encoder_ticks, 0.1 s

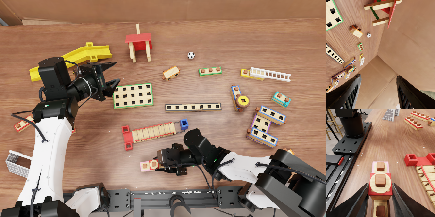R joints 49 87 16 32 -40 -28, 114 53 62, -10 88 -46, 99 12 1, 31. L joints 7 75 57 -19 45 -94, 371 177 251, 64 -64 -43, 64 14 75, 53. Camera 27 32 872, 34 0 -94, -2 -100 -1
2610,3041,2231,2407,1593,1733,31,2130,2903,2695,1826,2561,974,53

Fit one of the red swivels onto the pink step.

2607,3050,2232,2406,1589,1729,0,2130,2903,2695,1826,2561,974,53
